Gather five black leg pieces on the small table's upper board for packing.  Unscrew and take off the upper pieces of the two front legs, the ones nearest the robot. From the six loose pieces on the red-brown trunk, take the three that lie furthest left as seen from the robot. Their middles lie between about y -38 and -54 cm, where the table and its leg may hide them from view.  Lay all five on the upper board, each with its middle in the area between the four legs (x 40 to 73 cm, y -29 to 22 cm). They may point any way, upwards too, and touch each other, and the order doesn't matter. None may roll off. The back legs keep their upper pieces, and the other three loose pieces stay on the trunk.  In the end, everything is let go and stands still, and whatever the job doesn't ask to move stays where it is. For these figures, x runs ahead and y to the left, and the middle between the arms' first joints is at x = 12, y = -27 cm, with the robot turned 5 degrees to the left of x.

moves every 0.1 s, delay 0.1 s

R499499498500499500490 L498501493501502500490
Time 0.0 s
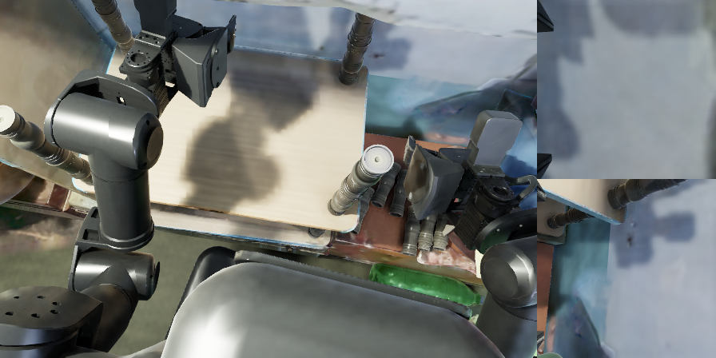C573 R581659316507557582600500491105e578656200 L475630368532528590594503466105e437655253

R498498496501498500490 L496502486502503500490
R494494490502495499492 L490505468505506500491
R492492485503494498500e522490475 L488507453507510500500e456506443
R489489478505491498500e528485464 L482512441507512501500e447499425
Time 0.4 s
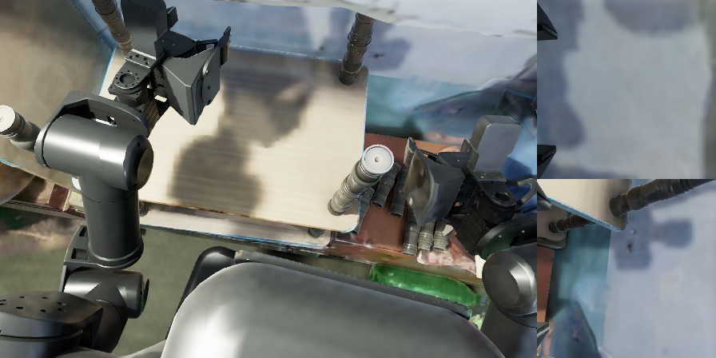C573 R578658314503555583600500496095e580654196 L473630359540523589591504458094e431657243

R488489473505489498500 L479512436507513501500
R485488468505487499500 L478512433505513500500
R484486465506486500500 L476511433504513500500
R485487463505486501500 L474509434504513500500e475461419
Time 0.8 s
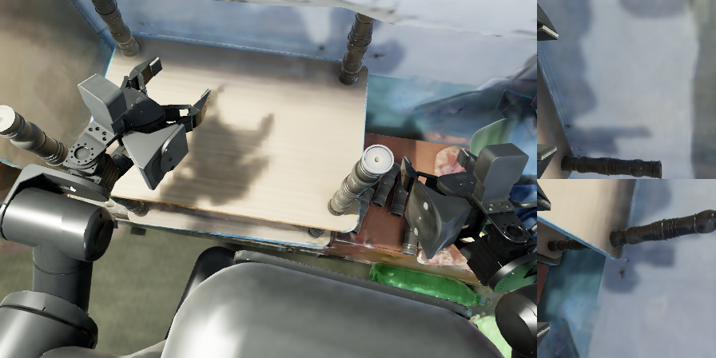C573 R572651304488548587599499514095e589647180 L466634334557514581581508442094e414652212

R484488462504486502500 L473509435502512501500e480454426
R484487463504486504500e507466452 L471509436500512502500
R483487464503486505500e503467456 L470506437499511501500
R479487467503486504500 L465503440496510503500e492443451
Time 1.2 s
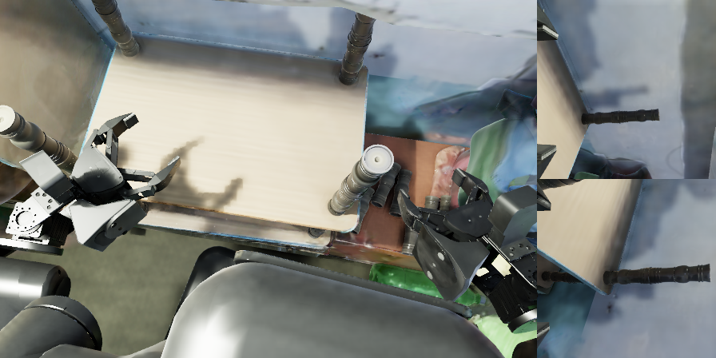C573 R563644291467539586594503535095e593636162 L456635307572510568568510427094e408635183

R475485471504485503500 L462501441493509504500e487437459
R472485476504485501500 L455497448490507506500
R473485480505486500500 L447494455488503507500
R475485485505487500500 L438492474491496506500e495451483
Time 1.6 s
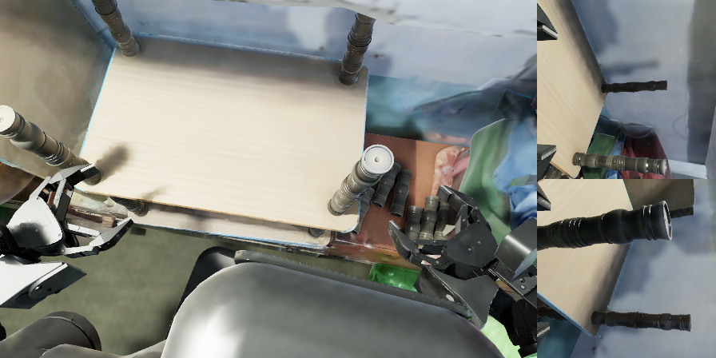C573 R553638280448533579584503554095e593628153 L441634284580520557557505418094e405614168

R478488488504489501500e512487499 L431493489493489504500e494462491
R481491493503492500500e515489504 L432497509497483500500
R483495496502494500500 L435499522502479497500
R488496500501496500500 L447501527505480495500
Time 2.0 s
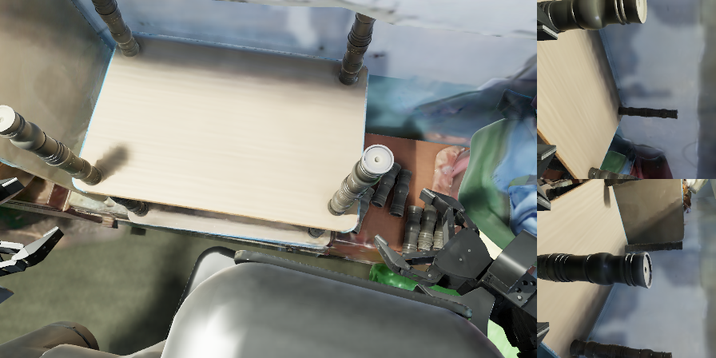C573 R544634276438528573576500565095e596624152 L415631283569525568570501429094e404603164

R493497503 L458502527506483496500
R497498502 L479502521504490497500e492507508
R498499500 L493501516502495498500e490498506
Re506494501 L499501507
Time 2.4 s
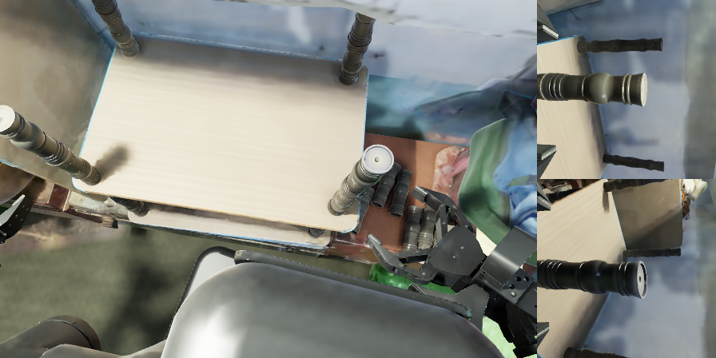C573 R542633277436528571574500567095e598624154 L401632292555518582583501444094e402609167

Re506494501 L500501502
hold
hold
hold
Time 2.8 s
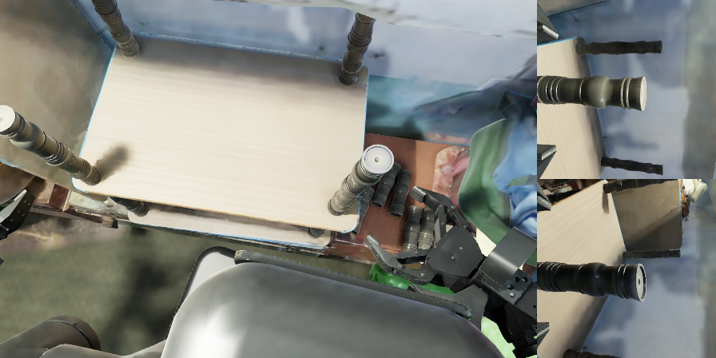C573 R541633277435528571574500567095e599623154 L401632294554517583584501445094e401608168

R499501504500504500470 L502501504500500500471
R497502507500507500470 L505502508500500500471
R488504513500512501477 L511505517500500500477
R483505520501517501494 L517507524500500500494
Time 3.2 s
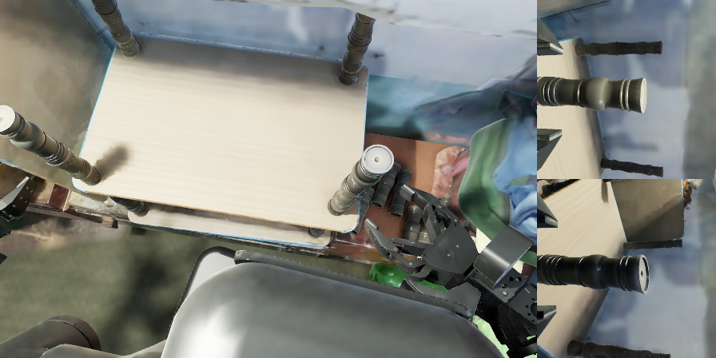C573 R542634280443529577580500560069e599625156 L402633296553517583584501446068e399609169

R477503522501512502500e502526531 L519505524e484505516
R476500523501507502500e505527541 L517504522e485504515
R483501519 L511503515
R488500513 L508502509
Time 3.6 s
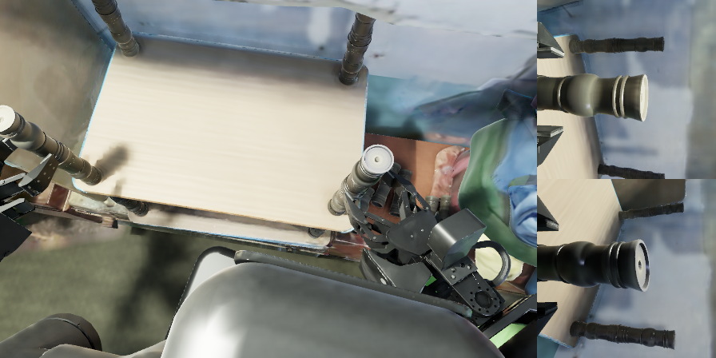C573 R536637288457528586589500545066e599634166 L408634305553517583584501446065e395611175

R495499507500500500460 L503501504500500500460
R498499502500500500460 L502500502500501500460
R499498500500500500466e508495504 L501500500499500500466
R499498500500500500485e510493504 L500500500499500500484
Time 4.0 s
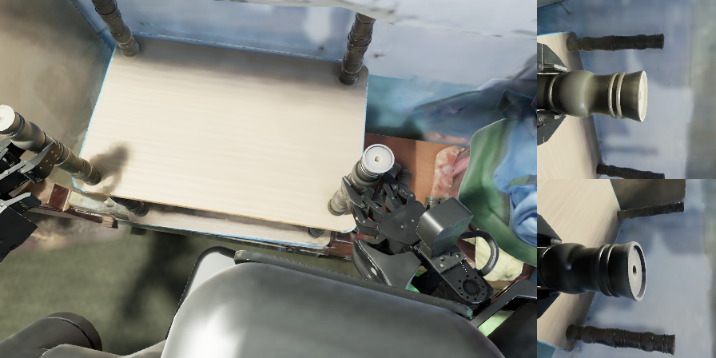C573 R534637291457528586589500545038e599637171 L409635307553517583584501446037e394612176

R498498500501497500485 L500500500500498500485
R498498500501495500485 L500500500500495500485
R499499499500490500490 L499500500500488500490
R499499499500485500490 L499500501500483501490
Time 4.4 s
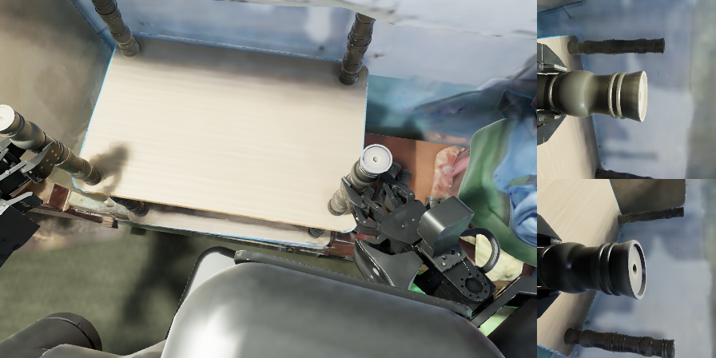C573 R534637291452528583587500550037e602634172 L409635307549517586587501451037e396612174

R499499499500479500490 L499500500500476500490
R499499499500475500490e529476522 L499500500500472500490
R500499499500472500490e528478529 L499500500500471500490e520499486
R500499499500471500490 L499500500499471500490e512500493
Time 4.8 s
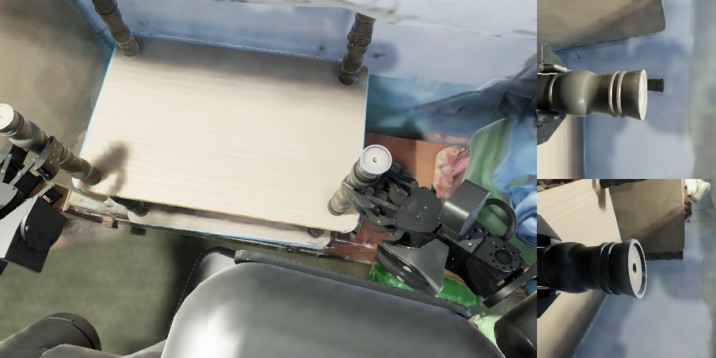C573 R533637290429528565567500574037e611629178 L408635308516517597599501484037e405615168

R500498500500471500490 L499500499499472500490
R500498500500471500490 L499500498500473499490
R500498500500471500490 L499500498501474499490e500523513
R500499501500471500490 L499500499500474499490e492527523
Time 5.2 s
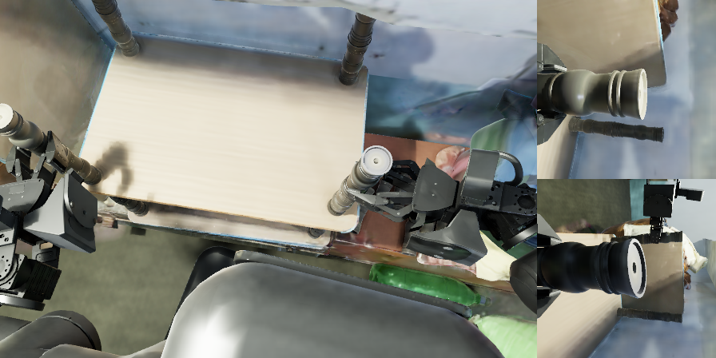C573 R532637289408528529531500595037e615627193 L407634307476517596597501524037e410621168

R500498501501471500490 L500500499500474500490
R500497501501471500490 L500499499500474500490
R501496501500472500490 L499498499500474500490e502547549
R501495502500472500490 L499497499500473500490e508546556
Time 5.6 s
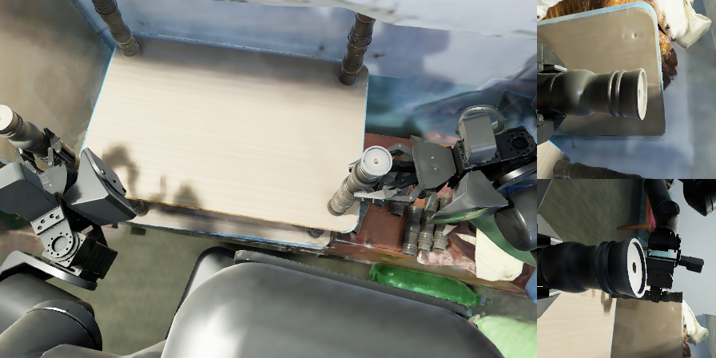C573 R532637287405528489489500599037e612631212 L406634306443517580581501558036e411636181

R501495502500477500490 L499498500500476500490
R501496503500482500490 L499498499501479500490
R501496503501489501490 L499498500501486500490
R501497503501494501490e504486514 L500499500500491500490e526515516
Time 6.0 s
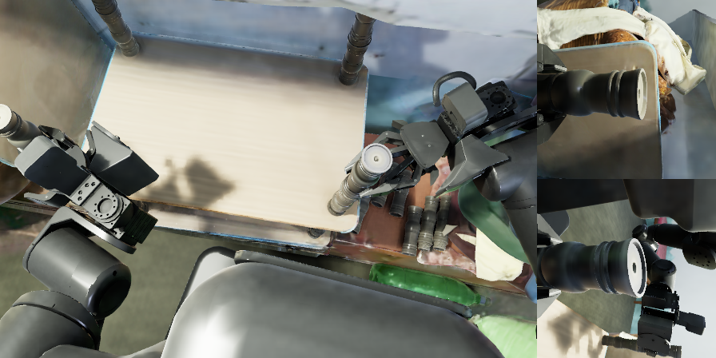C573 R532635286413528459458501591037e606631227 L405634306421517558559501580036e417651199

R501498502e508486507 L499499499500496500490e520509506
R501499503
R501499503
R501499503
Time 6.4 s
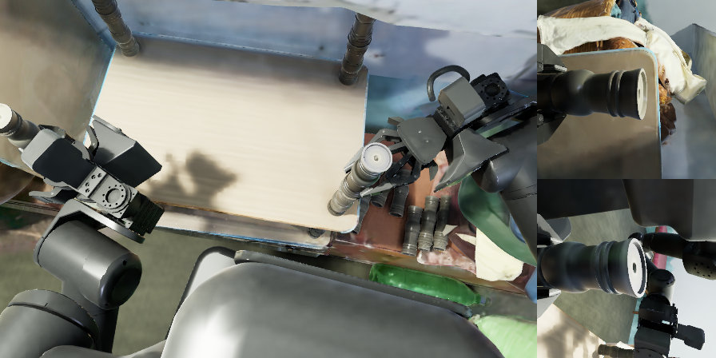C573 R532635286415528455454500589037e607629230 L405634306418518554555501583036e423654202

R501499503
R501499503
R501498503
R501498503
R501494503 L499498500
R501490503 L500496500
R501482504 L500491500
R501475505500501501490e511481507 L500487500e512506510
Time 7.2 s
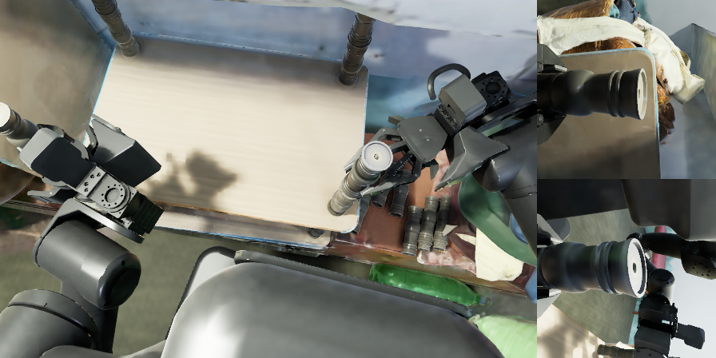C573 R532634286415528455454501589037e607628232 L405632306418517554555501583036e424654203

R496475520500497506490e496484525 L501485501e513507511
R493482534499493509490 L503484503501502500490
R487490545496494511490 L514495513501510501490
R484492549496496511490 L524506522501516502490
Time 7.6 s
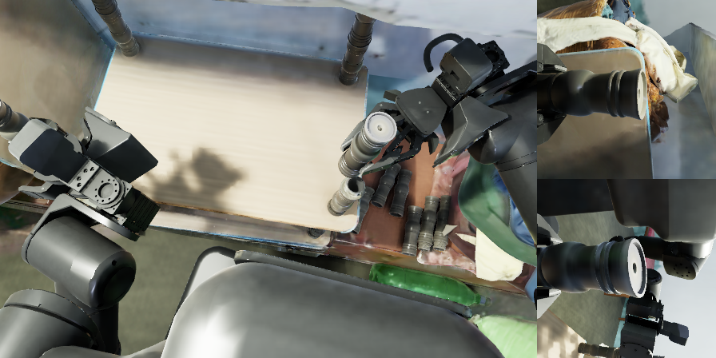C573 R529626295416519449447498585037e602624242 L406627307419517556557501582036e426656206

R477501553495503509490e461486542 L533518528501521504490
R473509557495510507490 L537524532501524504490
R467521555495520504490 L538533532499525503490
R463530553495529501490 L535529530500524503490
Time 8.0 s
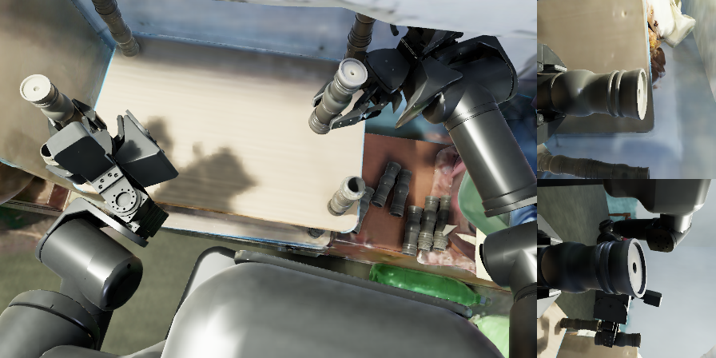C573 R518627315412506453453497588037e586623257 L419633319439511578579502561036e415651203

R467536545496532498490 L528533524499522501490
R470538540496532496490e504515487 L521536520498521500490
R474538539497531494490e504513488 L513540517496521498490
R477540540498530492490 L507542516495520497490
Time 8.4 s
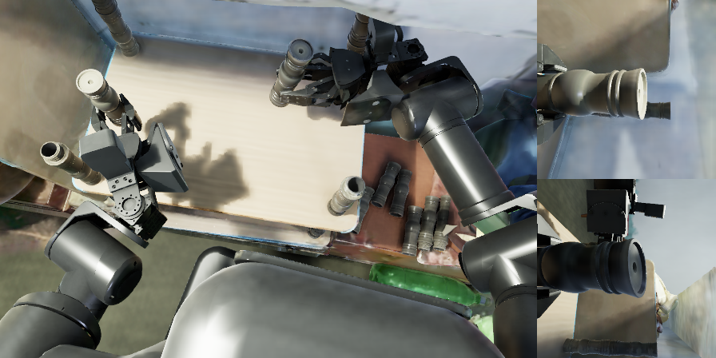C573 R503641335400508496497502600037e581628255 L431645329468511594595503532036e405646202

R481540542499529491490 L503540513496517498490
R482539543499527491490 L502538511497515499490
R487536538499522491490 L501534507497511499490
R491534532498519492490 L499530505497506499490
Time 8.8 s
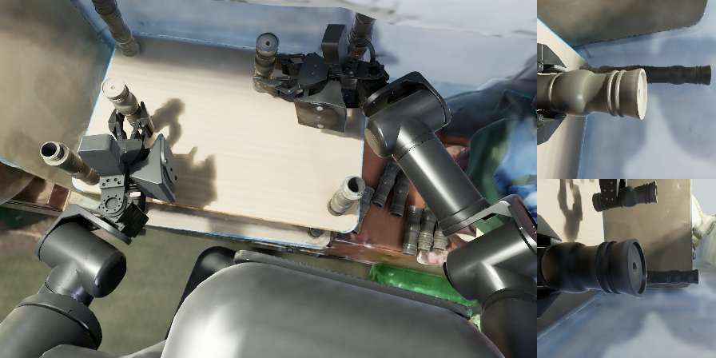C573 R494657353409521535536501593037e576632254 L433660334492516598600502508036e399641202

R499532522498513495490 L500523502499503499490
R502530511499506498490 L502519501
R506523506499503499490 L502514500
R507516504 L502509500
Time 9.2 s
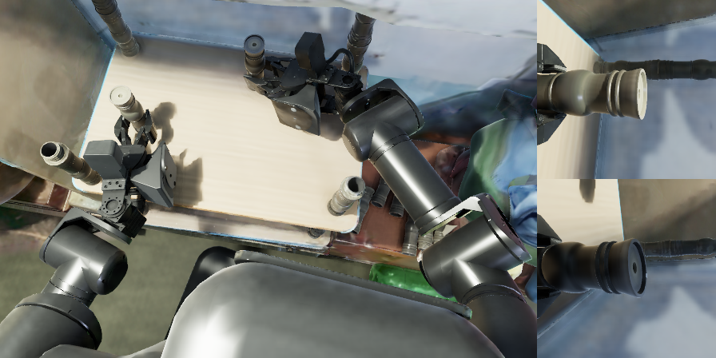C573 R491668360416527547548500587037e569633256 L433668335496517598600501504036e399642203

R507507503e503496503 L502504500
R508503503e506496502 L502502500
R509501504
R509500504
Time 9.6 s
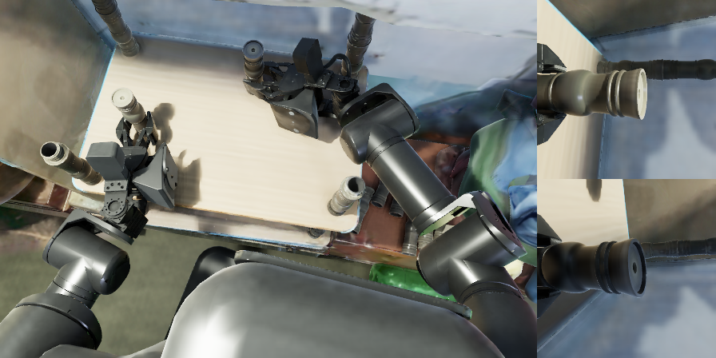C573 R491671360416528546548501588037e568632257 L433670335496517598600501504036e400642203

R508501504
R508501504
R506500503
R504500502
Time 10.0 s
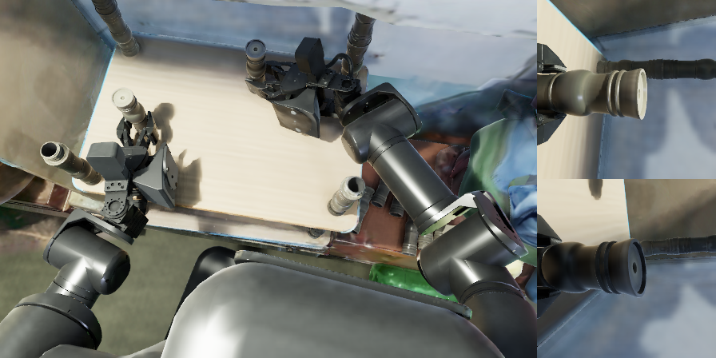C573 R492671360416528547549500587037e568632257 L433670335496517598600501504036e400642203

R502500501
hold
hold
hold
R501500500500501500532 L500500500499500500536
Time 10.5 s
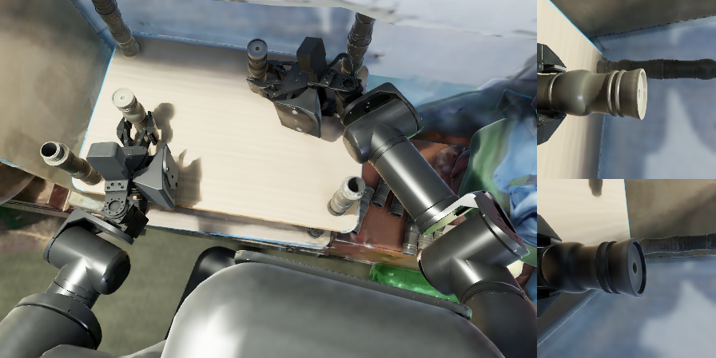C573 R493671361417528548550500587037e569632257 L433670335496517598600501504036e400642203

R501500500500501500532 L500500500499500500536
R499500499500500500526 L500498500500500501530
R499501499500500500508 L499498500501500501511
hold
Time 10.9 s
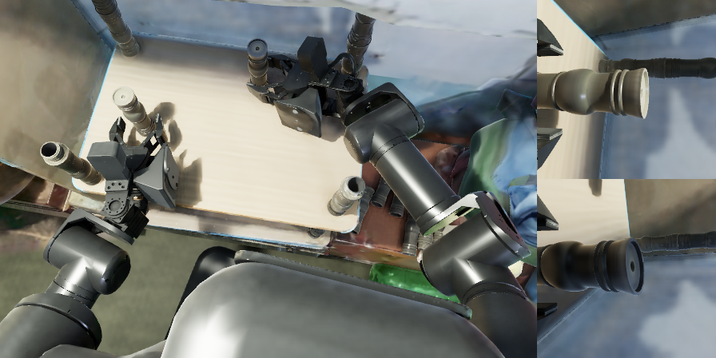C573 R493671361417528548550500586067e569632257 L433670335496518598600501503071e400642203

hold
hold
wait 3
R505498497 L500498493
R511496494 L500497486
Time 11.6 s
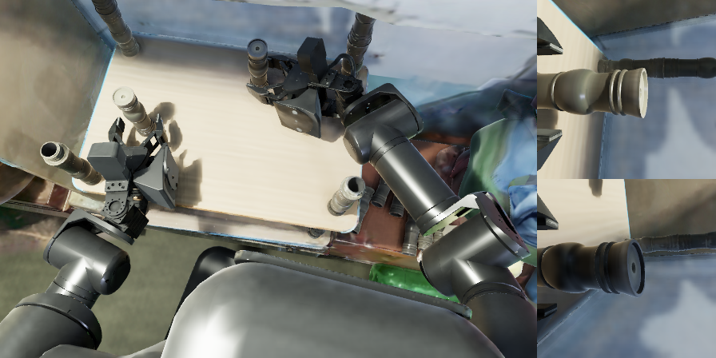C573 R493671361417528548550500586068e570633256 L433670334496517598600501504071e400641202

R530493484 L502494468
R544490476499501499500 L503491454
R557492468497505497500 L504492450
R559493462497507496500 L503492454
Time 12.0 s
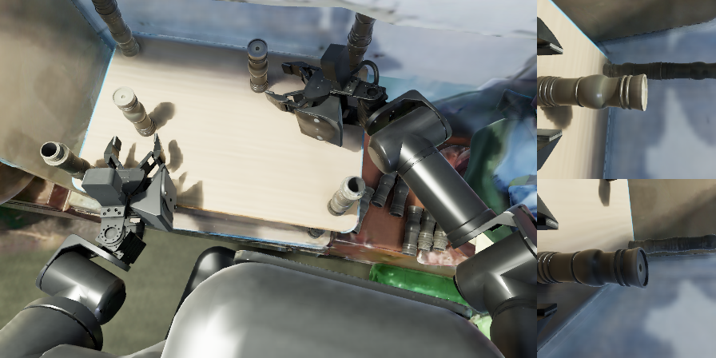C573 R506668354418530550552500585068e584633248 L433668321496517598600502503071e398635192

R560497458496508495500 L502494468
R560501458495509495500 L501496480e505487481
R559503458494510495500 L501497491e505495490
R560505458493511495500 L500499497
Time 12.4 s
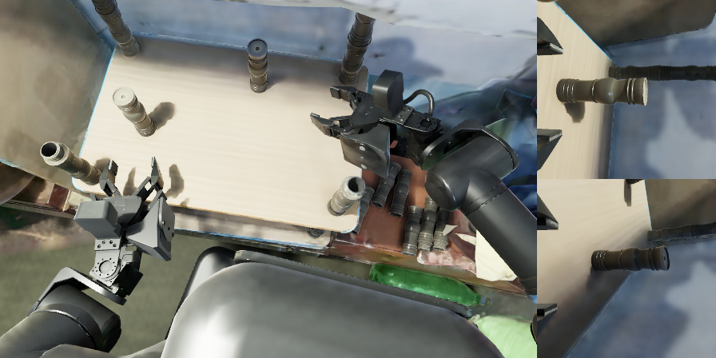C573 R530668338428538557563502578068e606629229 L434666310496518598600502504071e399627182

R559509458491513495500
R559512458490515495500
R555519456489517496500e523475452
R553524455488519497500e518475455
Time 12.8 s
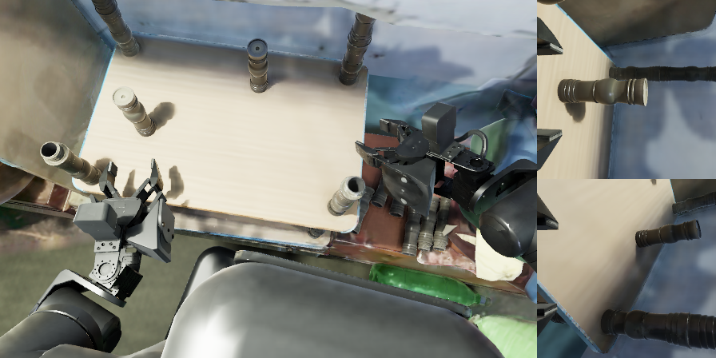C573 R554671322443550565578506563068e619619211 L434666309496517598600502504071e399627182

R543536452486520497500
R535544451485520497500
R518554451485519498500
R508559453485519498500
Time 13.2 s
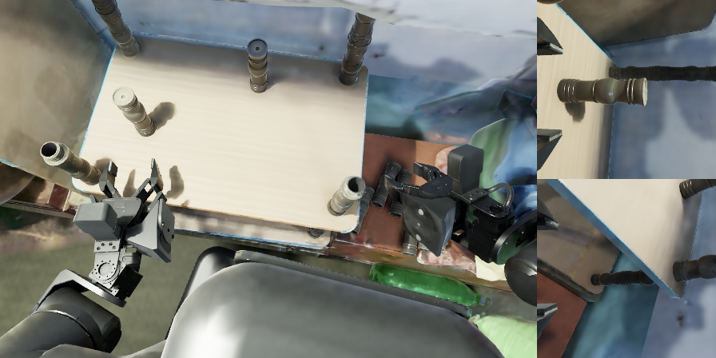C573 R571686304466564569593511535068e624613197 L434666309496517598600501504071e399627182

R495564454485518500500
R489564458486516500500
R487566461486516500500
R486565463486515501500
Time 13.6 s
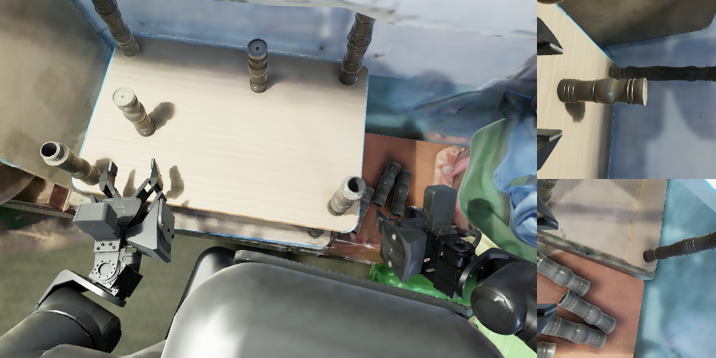C573 R571710288485578561599513508068e619621193 L434666309496517598600501504071e399627182

R486558472489512501500e472538491
R489551481491510501500e472534493
R495534494495506501500
R499521502498503500500
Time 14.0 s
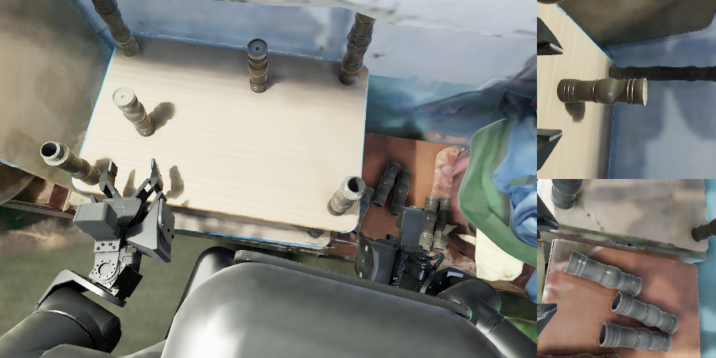C573 R565731278492585552599514491068e610634191 L434666309496517598600501504071e399627182

R501509505
R500503502
hold
hold
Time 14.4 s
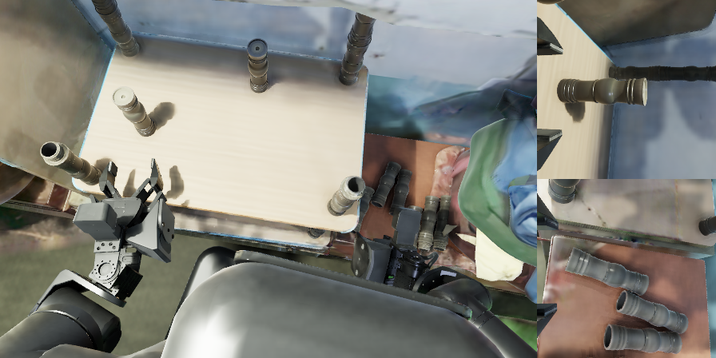C573 R565735279493586551598514489068e607637192 L434666309496517598600501504071e399627182

hold
R500506504500502501500
R499511507500505503500
R496523515499512507500
R495532523499518509500
R495537528500520509500
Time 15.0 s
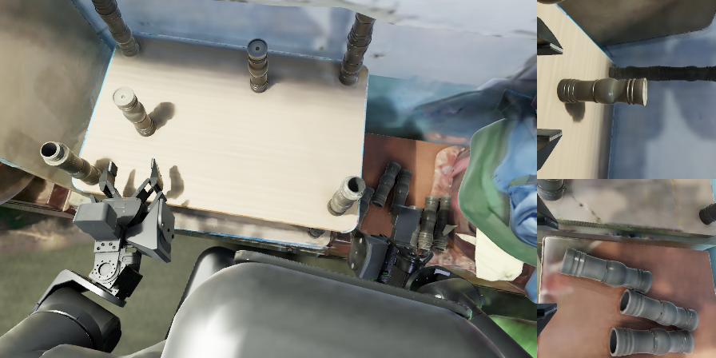C573 R564741283493586551596520478068e601642194 L434666309496517598600501504071e399627182

R495538528500519508500
R498532522500512505500
R499524518500506503500
R502515512500503500500
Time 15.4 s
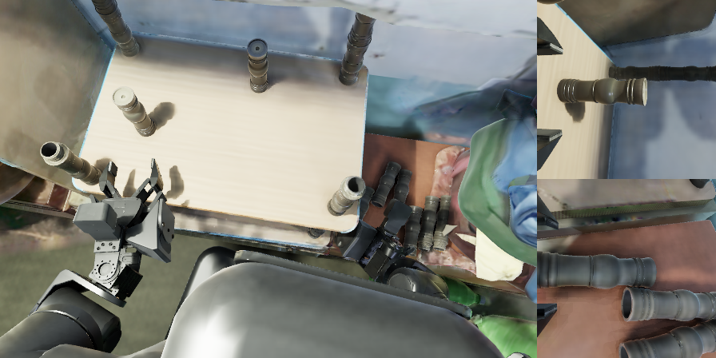C573 R562755291495585552587529460068e588651200 L434666309496517598600501504071e399627182

R501509509
R500504504500501500460
R500501502500500500460
R500500500500500500464
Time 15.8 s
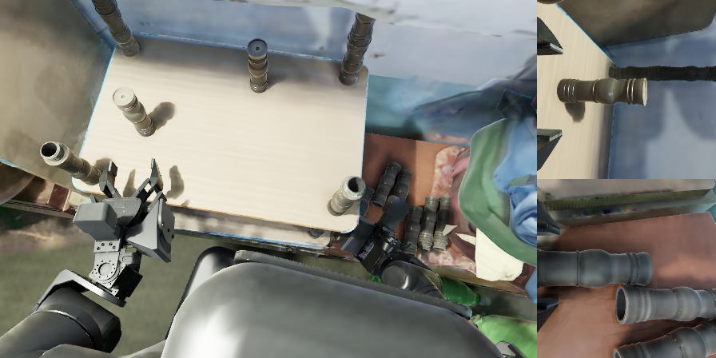C573 R563758295497585552586529458049e585653204 L434666309496517598600501504071e399627182

R500500499500500500483
R500500499500500500485
R499500499500500501485
R500500499500500501485
hold
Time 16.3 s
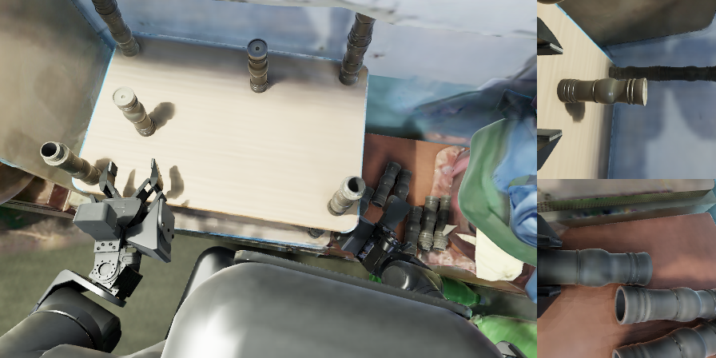C573 R562758295496585552586529458037e585653204 L434666309496517598600501504071e399627182

hold
hold
R500493500
R500486500
R504466500500496500490
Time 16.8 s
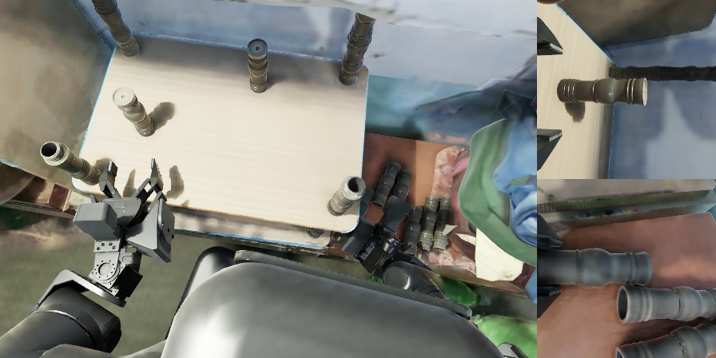C573 R562757294496585552586529458037e585653203 L434666309496517598600501504071e399627182

R509449499500492501490
R517436499501486501490
R521431497501482501490
R522429497500480501490
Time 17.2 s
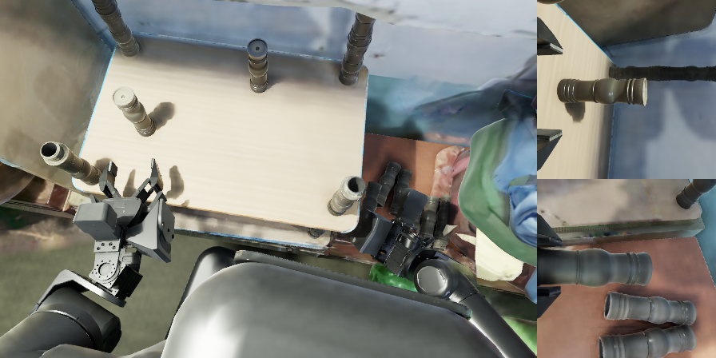C573 R566738291487586549590530470037e601643198 L434666309496517598600501504071e399627182

R521427500500480501490e541455498
R517425504501480501490e534456502
R514424506502481501490
R506425511503482501490
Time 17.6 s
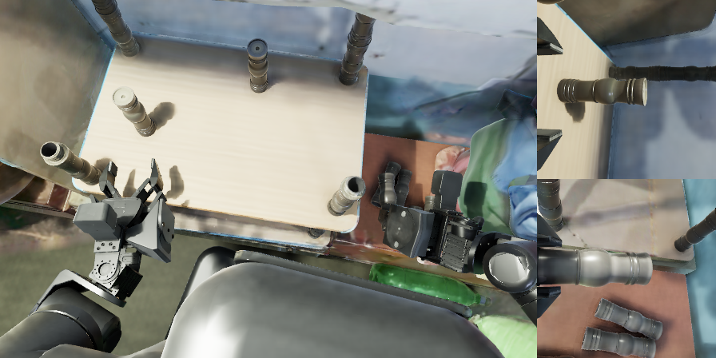C573 R572711288471587541594533496037e617625198 L434666309496517598600501504071e399627182

R498425515504483501490
R485428522505486502490
R477431527505489502490
R466438532506492502490
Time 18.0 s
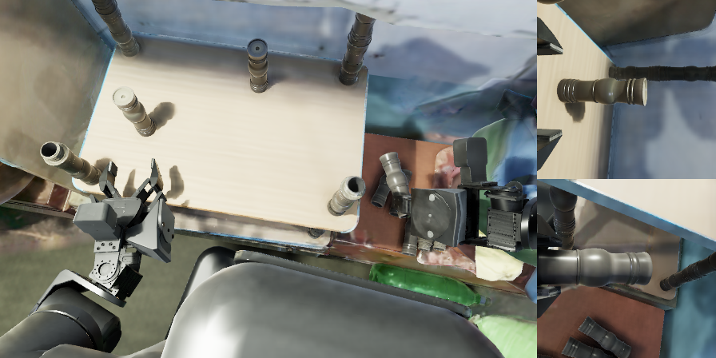C573 R569684292461585535592536517037e622615204 L434666309496517598600501504071e399627182

R460442536507494503490e486515540
R453450538507496503490e481518546
R451455541506497503490
R448464543505498502490
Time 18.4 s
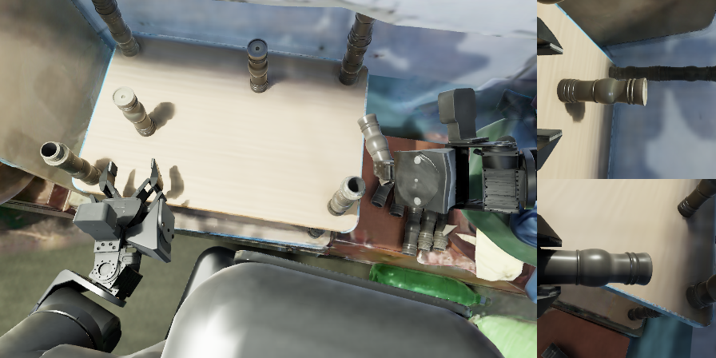C573 R553664305456581538589536526037e617620219 L434666309496517598600501504071e399627182

R447472545504498501490
R446486547
R447497550501499499490
R454515549499499496490
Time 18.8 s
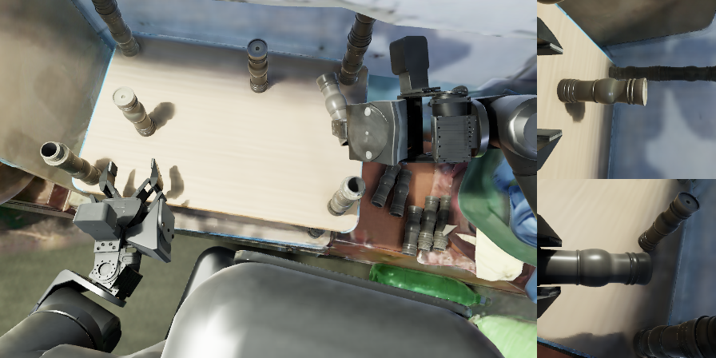C573 R533656323454580540589536529037e604622240 L434666309496517598600501504071e399627182

R459526547498499495490
R470533539497500494490
R477533531497500495490
R487530520498500497490
